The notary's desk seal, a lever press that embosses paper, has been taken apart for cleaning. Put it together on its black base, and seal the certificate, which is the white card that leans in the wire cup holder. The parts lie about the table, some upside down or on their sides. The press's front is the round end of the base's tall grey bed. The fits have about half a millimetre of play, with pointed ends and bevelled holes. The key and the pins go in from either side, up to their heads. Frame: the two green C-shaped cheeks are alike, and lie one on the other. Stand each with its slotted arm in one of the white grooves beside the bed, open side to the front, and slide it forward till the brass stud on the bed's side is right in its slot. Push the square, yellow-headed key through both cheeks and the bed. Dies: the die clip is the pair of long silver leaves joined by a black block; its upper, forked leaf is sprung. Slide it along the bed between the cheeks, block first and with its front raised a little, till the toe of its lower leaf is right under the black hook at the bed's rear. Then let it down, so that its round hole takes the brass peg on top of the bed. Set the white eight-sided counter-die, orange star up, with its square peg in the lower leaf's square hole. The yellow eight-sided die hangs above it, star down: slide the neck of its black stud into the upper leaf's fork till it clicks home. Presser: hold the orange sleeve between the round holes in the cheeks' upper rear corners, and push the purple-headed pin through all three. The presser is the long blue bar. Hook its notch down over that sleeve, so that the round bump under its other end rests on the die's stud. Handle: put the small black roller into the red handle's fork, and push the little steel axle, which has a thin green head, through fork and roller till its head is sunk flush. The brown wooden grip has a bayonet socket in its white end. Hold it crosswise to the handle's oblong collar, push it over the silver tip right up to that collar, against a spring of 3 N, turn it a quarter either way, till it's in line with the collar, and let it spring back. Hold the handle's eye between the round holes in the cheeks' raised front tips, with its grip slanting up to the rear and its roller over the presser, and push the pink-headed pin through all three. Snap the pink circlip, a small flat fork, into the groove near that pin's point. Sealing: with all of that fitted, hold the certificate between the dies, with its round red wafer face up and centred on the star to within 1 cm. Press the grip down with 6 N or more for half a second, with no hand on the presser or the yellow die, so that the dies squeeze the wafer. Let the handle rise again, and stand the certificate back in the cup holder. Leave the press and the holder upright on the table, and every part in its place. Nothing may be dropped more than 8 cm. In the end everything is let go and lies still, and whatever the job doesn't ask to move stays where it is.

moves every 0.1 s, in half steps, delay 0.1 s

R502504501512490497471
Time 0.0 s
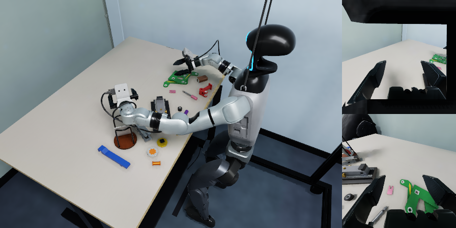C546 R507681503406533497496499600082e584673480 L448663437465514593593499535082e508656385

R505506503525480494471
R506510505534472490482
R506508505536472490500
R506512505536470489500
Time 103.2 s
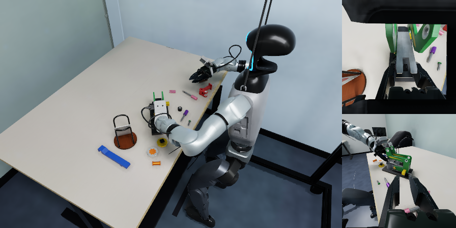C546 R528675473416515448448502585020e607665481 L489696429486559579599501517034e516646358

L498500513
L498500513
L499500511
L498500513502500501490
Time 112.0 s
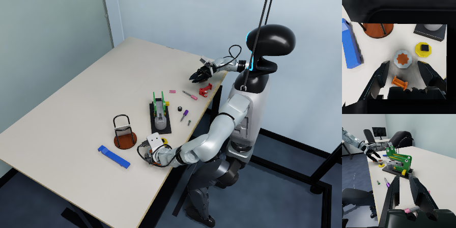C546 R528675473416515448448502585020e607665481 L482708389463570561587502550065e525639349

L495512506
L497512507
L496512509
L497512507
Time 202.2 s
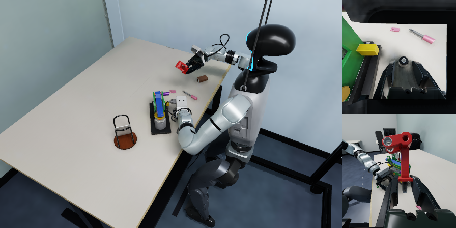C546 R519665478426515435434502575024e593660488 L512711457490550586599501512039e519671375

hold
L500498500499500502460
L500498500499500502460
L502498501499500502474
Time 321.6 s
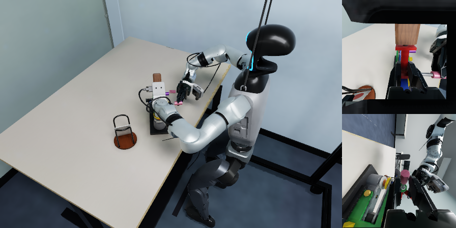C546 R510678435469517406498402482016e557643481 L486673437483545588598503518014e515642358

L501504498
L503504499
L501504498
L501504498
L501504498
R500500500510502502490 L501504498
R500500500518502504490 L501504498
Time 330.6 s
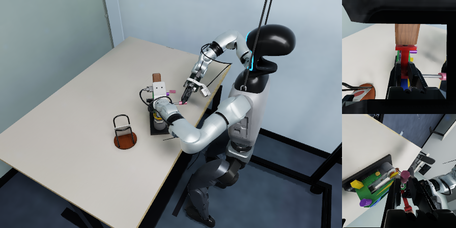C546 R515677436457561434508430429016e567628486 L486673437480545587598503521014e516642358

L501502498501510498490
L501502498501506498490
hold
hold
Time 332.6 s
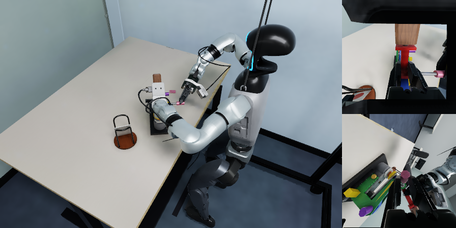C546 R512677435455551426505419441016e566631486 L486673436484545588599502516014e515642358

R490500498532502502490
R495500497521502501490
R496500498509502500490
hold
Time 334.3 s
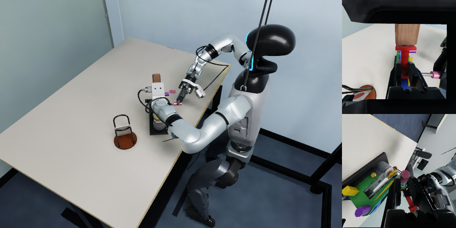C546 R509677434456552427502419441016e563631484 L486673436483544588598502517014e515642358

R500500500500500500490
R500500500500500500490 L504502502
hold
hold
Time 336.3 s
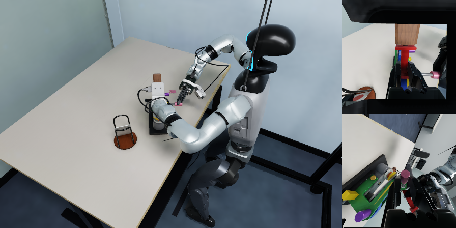C546 R510678434457550425502417444016e563632485 L486673437487545588599502514014e515642358

hold
R502498501501498498490
R502496501499494497490
R504496500500492496490
R503496499500492496490
R499496497488494497490
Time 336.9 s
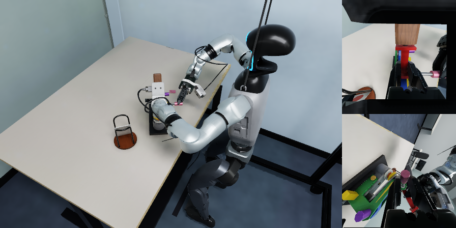C546 R510677435459550424502417444016e563632484 L487673437487545589599502513014e515642358

R495496497475496497490
R494496495468496498490
R493496497470496499490
R491496496480498499490
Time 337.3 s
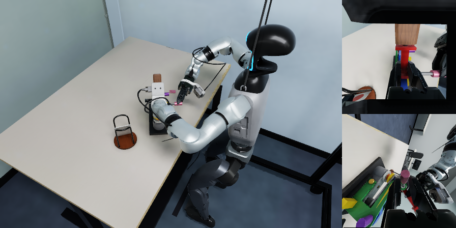C546 R510677435462540417501410456016e561635484 L486673436487545588599502514014e515642358

R491496496487500500490
R491496496497500501490
R489496495504500502490
R489498495514500502490
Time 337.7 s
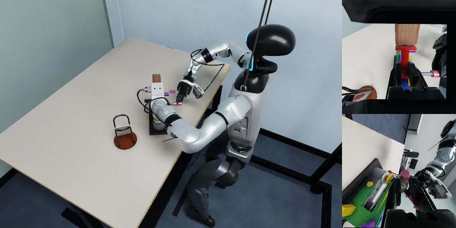C546 R509677434463534414501407463016e560637484 L486673436486545588599503515014e515642358

R486498496521500503490
R500500500500500500490
R500500500500500500490
L504500502
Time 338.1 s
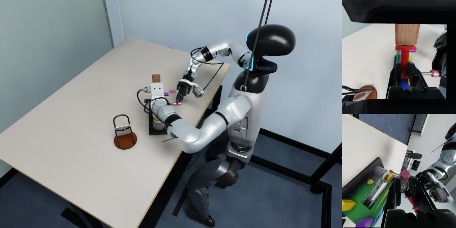C546 R509677434463539416501409458016e560636483 L485673436486545588599503515014e515642358

hold
hold
hold
hold
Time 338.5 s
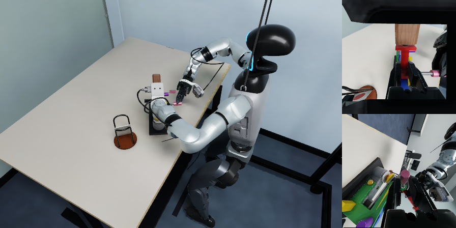C546 R509677435463539416501410457016e560636483 L486673436486545588599503515014e515642358

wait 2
R503500499
R504500500502500501490
R504500500
hold
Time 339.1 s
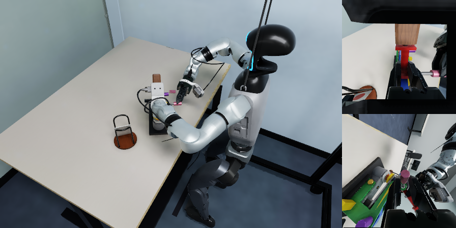C546 R509677435463540416502410456016e560635483 L486673436486545588599503515014e515642358

hold
hold
L500502500
L499504502
L499504502
L499504502
L500504500
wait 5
R502500496500502500490
R503500493500506500490 L500504500
R498498495487506500490
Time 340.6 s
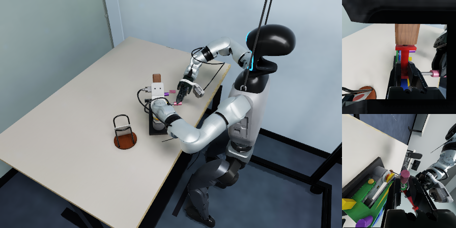C546 R509677435462541417502411455016e561636484 L486673436486545588599502514014e515642358

R495496496472504498490
R494496495466500497490 L498504499
R494496495469498496490 L498504499
R493496497477498498490 L500504500
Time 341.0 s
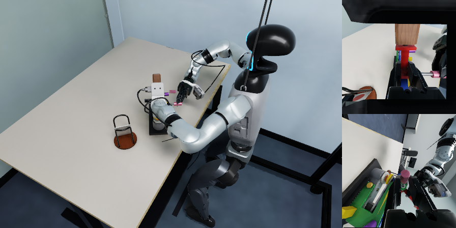C546 R509678434461529413500405468016e561639484 L486673436486544588599503515014e515643358

R493498497485500499490 L502504501
R491498496496500500490 L502504501
R489498495504500502490 L504504502
R486500496514502502490 L504504502
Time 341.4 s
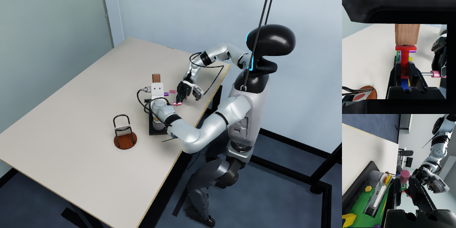C546 R509677434462523410499403476016e560641483 L485673436485544588599503515014e515643358

R500500500500500500490 L504504502
R500500500500500500490 L504504502
L504504502
L503504499
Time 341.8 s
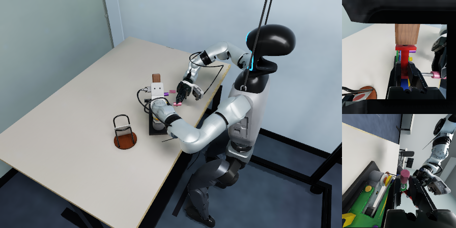C546 R509678434463525411499404473016e559640483 L485673437485544588599503515014e515643358

L503504499
L503504499
R502500501 L503504499
R506500501 L502504501
R506500501 L503504499
L502504501
L500504500
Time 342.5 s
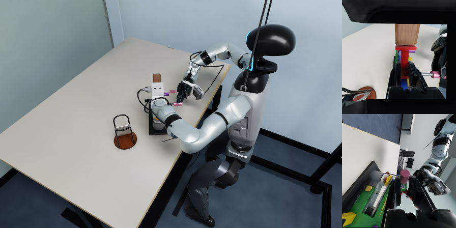C546 R509678434463526411499404473016e560640483 L486673437486544589599502514014e515643358

L500504500
L500504500
L500504500
L500504500
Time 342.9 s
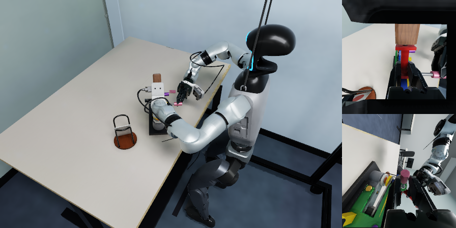C546 R509678434463526411499404473016e560640483 L486673437487544589599502514014e515643358

L500504500
L498506499
L499508497
L499508497
L498508499
L498508499
L499508497
L499508497
L498508499
L499508497
L499508497
R501500498 L499508497
R502498496499496502490 L499508497
R499498497487496500490 L499508497
R496498498474496499490 L499508497
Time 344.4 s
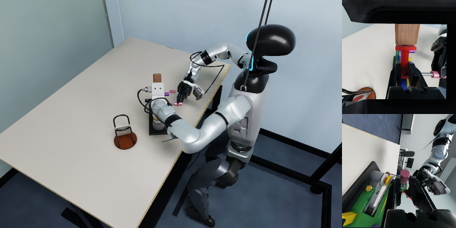C546 R509678434463525410499404474016e560641483 L486673437487544589599502513014e515643358

R493496497470498499490 L499508497
R493496497471498500490 L499508497
R494496495480498499490 L501508498
R493498497487498500490 L501508498
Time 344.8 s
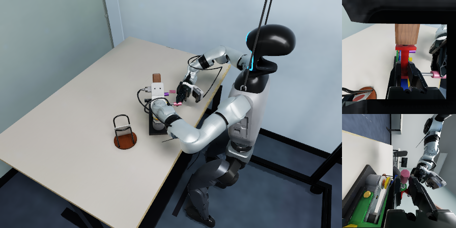C546 R509678434464509407498400491016e558645482 L486673437486544589599503515014e515643358

R491498496497498501490 L503508499
R489498495504500502490 L503508499
R500500500500500500490 L503508499
L504508500
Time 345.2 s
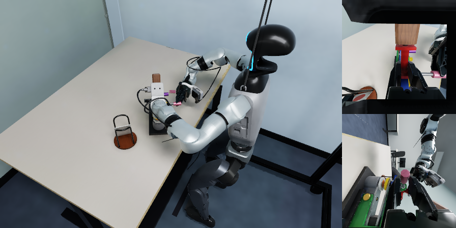C546 R509678434465506407497400495016e557647481 L485673437485544589599503515014e515643358

L503508499
L503508499
L503508499
R498500499510500502490 L503508499
R500500500519502502490 L503508499
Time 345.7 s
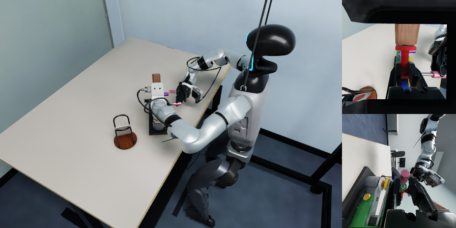C546 R509678434464506407497400495016e557647481 L485673437485544589599503515014e515643358

R501502498525504503490 L503508499
R501500498523506502490 L503508499
R498500499522506504490 L501508498
R498500499522504504490 L501508498
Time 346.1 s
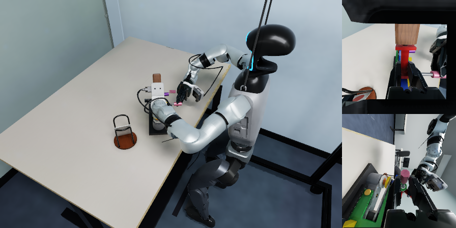C546 R509678434463517409499402481016e559643483 L486673437486544589599503514014e515643358

R498500499522504504490 L501508498
R498498499523506502490 L501508498
R500498500523506502490 L501508498
R499498502523506502490 L499508497
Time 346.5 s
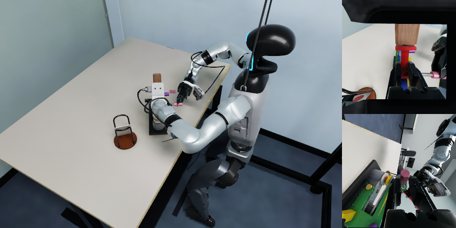C546 R509678434461530413501405467016e561639484 L486673437487544589599503513014e515643358

R499498502522504504490 L499508497
R499498502522504504490 L497508496
R500498500522506504490 L497508496
R499498502524506505490 L497508496
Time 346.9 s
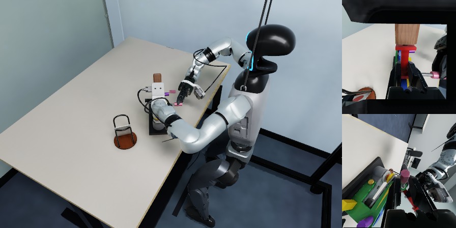C546 R510678434459540418502410456016e562636485 L486673437487544589599502513014e515643358

R499498502524506505490 L497508496
R501498503522504504490 L497508496
R501498503522506504490 L497508496
R502498501522506504490 L497508496
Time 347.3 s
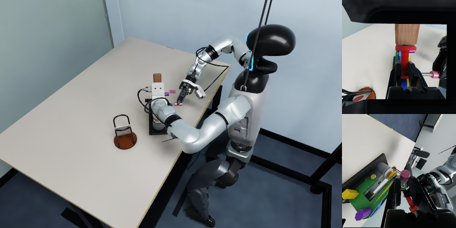C546 R510678434455551427503419442016e564632485 L486673437487544589599502513014e515643358

R502498501523504502490 L497508496
R503498499523504502490 L497508496
R509498500517502501490 L497508496
R513500500508502502490 L497508496
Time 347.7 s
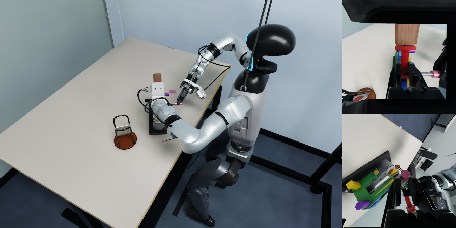C546 R510677435452560436503428431016e564630485 L486673437487544589599502513014e515643358

R516500499 L497508496
R519502498 L494508495
R521502497 L494508495
R520502496 L492508494
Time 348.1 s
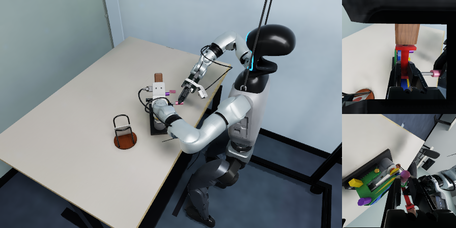C546 R511677435450560438502429430016e566629485 L488673437489543589599502512014e515643359

R522504495 L491508496
R524506496 L493506497
R526506497 L494506495
R517506497 L492496498
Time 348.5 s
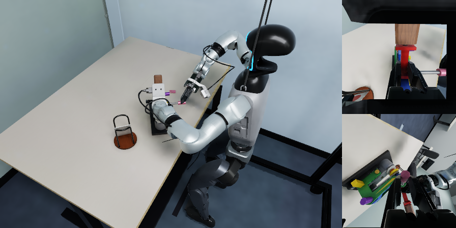C546 R514676435450560437502429430016e568629486 L487675437488545588599501513014e515643359

R517508497 L492496498
R521508499 L492496498
R522508500 L494496499
R517510501 L494496499
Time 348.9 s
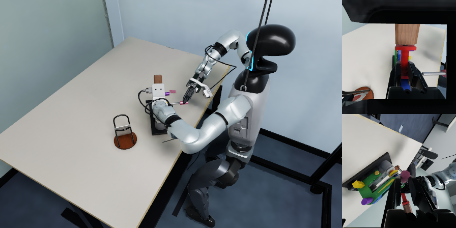C546 R516676435450559437503428430016e570628487 L487675437488545588599501513014e515643359

R506510501 L496496500
R496510500 L496496500
R491510500 L496496498
R495510502 L496496498
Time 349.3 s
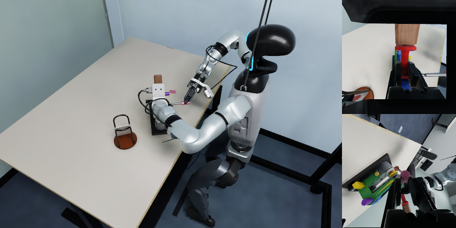C546 R517676434451559436504428430016e570628487 L487675437488545588599501513014e515643359

R499508502 L496496500
R503506499 L496498500
R503506499 L496498498
R503506499
R503506499
R503506499
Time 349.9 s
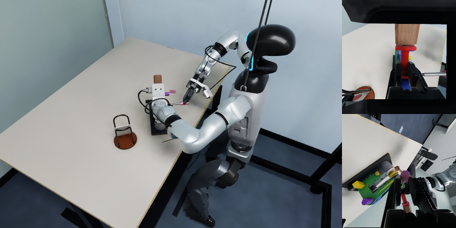C546 R516676435451560437504429430016e569629487 L487675437488546588599501513014e515643359

R503504499
R503504499
hold
hold
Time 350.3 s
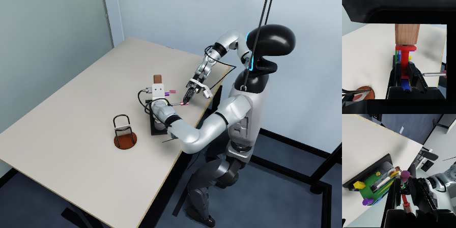C546 R516677435451561437503429429016e569629487 L487675437487545588599502513014e515643358

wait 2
R502500505500500504490 L500496500502498501490
R503500508500500509490 L499494502501494503490
R503500508500500509490 L499490502501492503490
R502500505 L501490503500492500490
R496498503 L501490503
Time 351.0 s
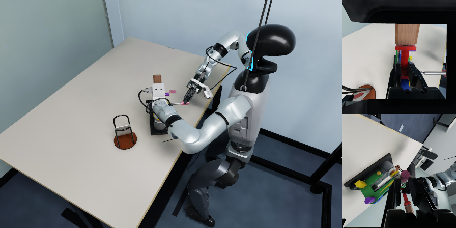C546 R517677436449559437505429430016e570629487 L486674436484546588599503516014e515643358

R495498502 L501494503
R491500500 L501494503
R489500499 L501494503
R487498500 L501494503
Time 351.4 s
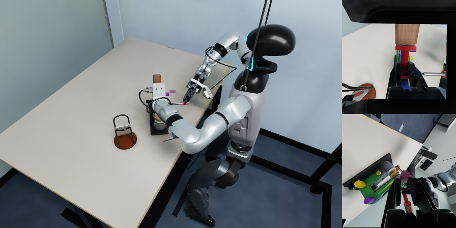C546 R516677435449559437505429430016e570629487 L486674436483546587598503518014e516642358

R487496500 L501494503
R485496499 L501496503
R486494498 L501496503
R483492499 L501498503
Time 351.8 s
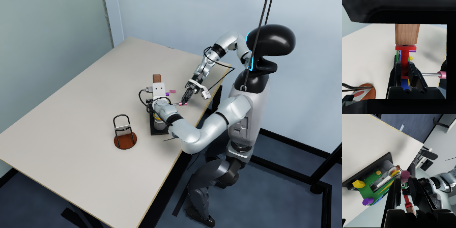C546 R515678435450559437505429429016e568630487 L486674436482546587598503518014e516642358

R483492499 L501498503
R479490499
R475488501 L504500502
R471488501 L505500503
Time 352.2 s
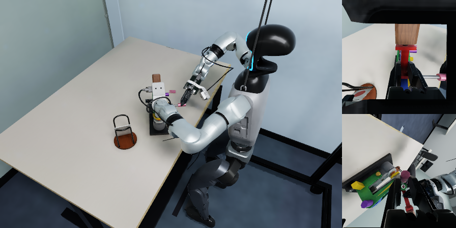C546 R513679434452560436505429430016e566630486 L485673436481545587598503520014e516642358

R473486505499504506490 L507502503
R500500500500500500490 L500500500500500500490
R500500500
hold
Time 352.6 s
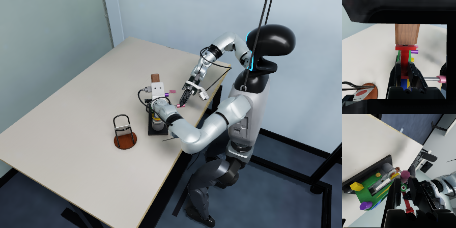C546 R513679434453560435505429430016e565630485 L485673436479545587598504521014e516642358

hold
hold
R499494502501504503490
R499490502500510504490
R502486501499514506490
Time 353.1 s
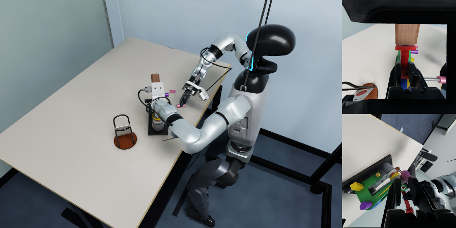C546 R513679434452560436504429429016e565630485 L485673436479545587598504521014e516642358

R500482500498516508490
R504486500497510505490
R512492499498504504490
R515496501
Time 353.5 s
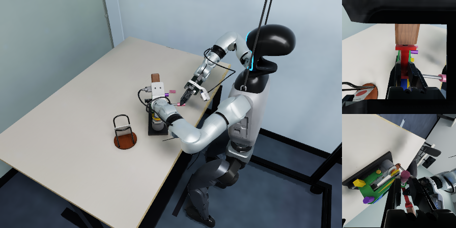C546 R513677434445559440501429429016e567630486 L485673436480545587598504521014e516642358

R513498500
R513498500
R515500501
R519500502
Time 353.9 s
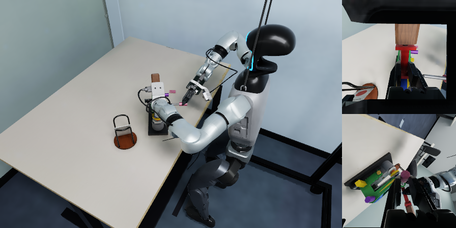C546 R515677434445558440501429430016e569630487 L485673436480545587598504521014e516642358

R514502502
R504502500
R494502499
R488502501
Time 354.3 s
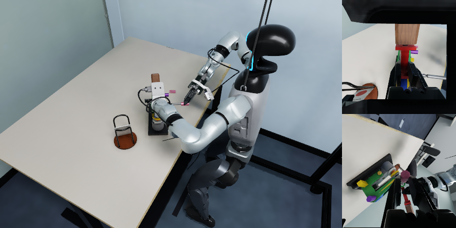C546 R517677434445558440501429430016e570630488 L485673436480545587598504521014e516642358

R491500500
R496498498
hold
hold
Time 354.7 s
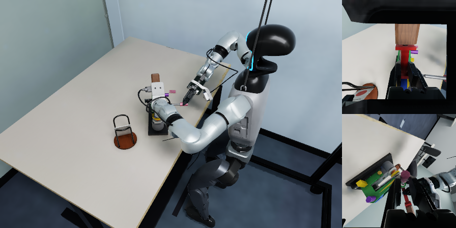C546 R516677434445559440501429429016e569630487 L485673436480545587598504521014e516642358

hold
hold
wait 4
R496500500 L500500500500502500490
R492500498 L500500500501504498490
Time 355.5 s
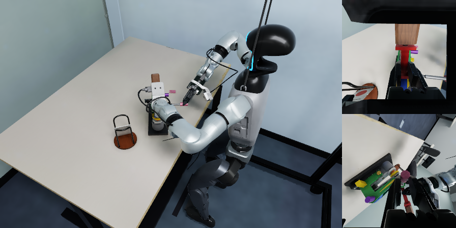C546 R516677433445558440502429430016e569630487 L485673436480545587598504521014e516642358

R487500498 L500500500503506499490
R487500498 L498498499503508499490
R491500500 L500496500504508502490
R495500502 L500498500502508501490
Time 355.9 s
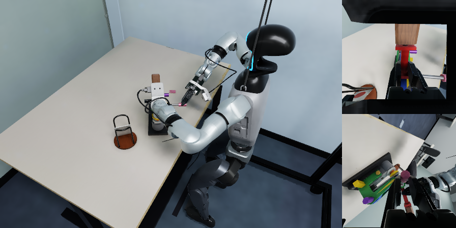C546 R514677433446558440502429430016e568630487 L485673436484545588598502517014e515642358

L500496500504508502490
L498498499503508499490
L497496501502506501490
hold
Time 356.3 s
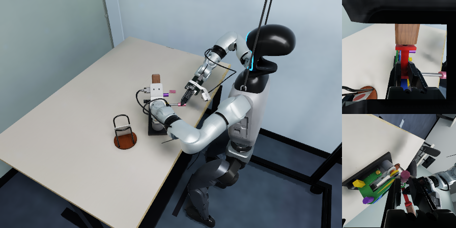C546 R514677433445558440502429430016e567630487 L485673436488544589599502513014e515643358

hold
hold
L499496502
hold
